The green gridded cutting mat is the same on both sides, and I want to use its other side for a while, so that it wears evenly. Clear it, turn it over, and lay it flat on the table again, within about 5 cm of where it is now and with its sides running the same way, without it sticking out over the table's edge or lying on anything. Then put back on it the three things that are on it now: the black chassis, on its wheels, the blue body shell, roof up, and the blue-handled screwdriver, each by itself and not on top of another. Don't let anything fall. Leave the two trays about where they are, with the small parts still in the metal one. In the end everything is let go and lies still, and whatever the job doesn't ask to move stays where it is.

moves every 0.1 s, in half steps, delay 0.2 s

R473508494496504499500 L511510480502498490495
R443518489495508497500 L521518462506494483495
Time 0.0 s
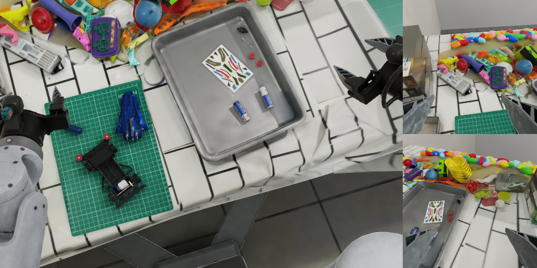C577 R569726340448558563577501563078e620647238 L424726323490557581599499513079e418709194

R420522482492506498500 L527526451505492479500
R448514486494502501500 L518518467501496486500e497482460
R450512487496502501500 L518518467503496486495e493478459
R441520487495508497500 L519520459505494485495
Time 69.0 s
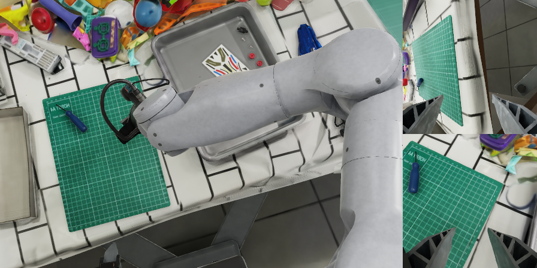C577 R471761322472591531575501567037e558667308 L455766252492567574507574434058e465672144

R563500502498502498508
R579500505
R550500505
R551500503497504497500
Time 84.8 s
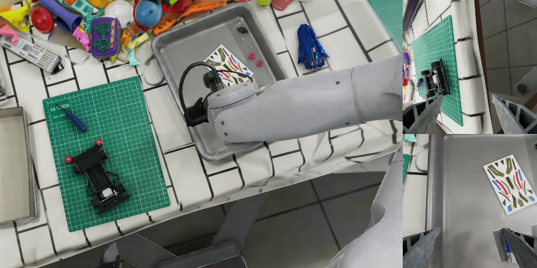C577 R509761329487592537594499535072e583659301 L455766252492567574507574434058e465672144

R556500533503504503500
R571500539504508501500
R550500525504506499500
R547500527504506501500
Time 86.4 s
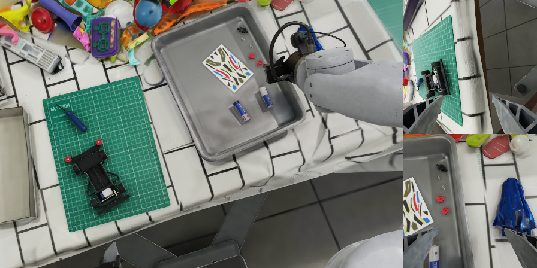C577 R549761351489588546597500524076e604655284 L455766252492567574507574434058e465672144

R534500520504504501500
R535500518
R532502513
R526502512
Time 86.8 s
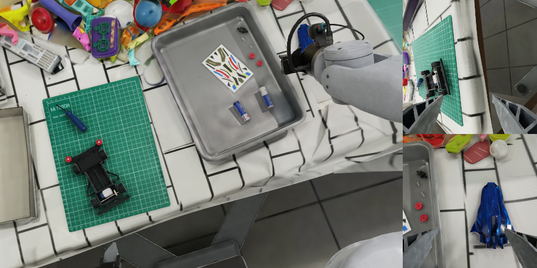C577 R556761355489587548598500522076e606654282 L455766252492567574507574434058e465672144

R520500511502502498500
R516500510
R513500507
R513500505500502500500
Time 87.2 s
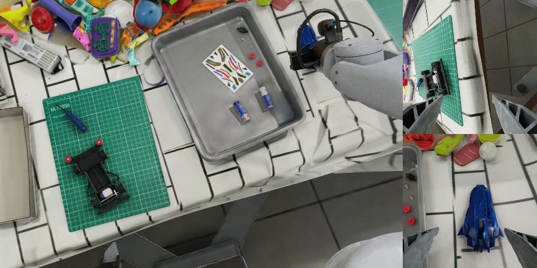C577 R559761357490587548598500521076e606654281 L455766252492567574507574434058e465672144

R513500505
R513500507
R511500507
R507500504
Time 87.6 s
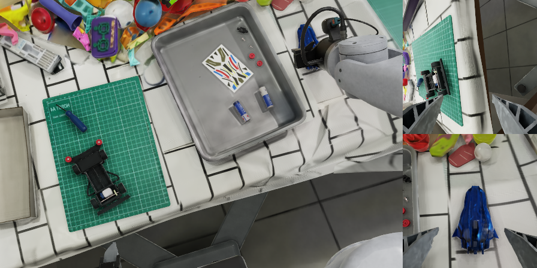C577 R561761358490587548598500521076e606654281 L455766252492567574507574434058e465672144

R506500501
hold
hold
hold
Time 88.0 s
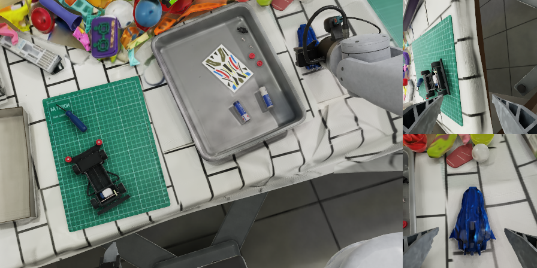C577 R562761358490587549598500520076e605655282 L455766252492567574507574434058e465672144

hold
R501526515
R497552530
R493568531
R494548519
R494534507
R494532507
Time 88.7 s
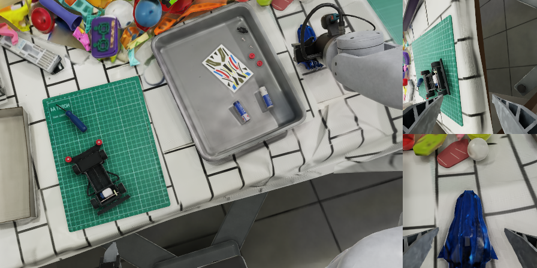C577 R562770364490587549598500520076e601658287 L455766252492567574507574434058e465672144

R495522503502500500460
R496510499500500500460
R497502497500500500460
R496502499500500500460
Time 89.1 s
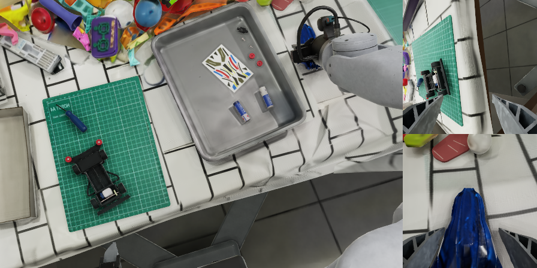C577 R562774365490586549598500520051e598660290 L455766252492567574507574434058e465672144

R497502497500500500460
R497502497500500502460
R498456498
R498410498
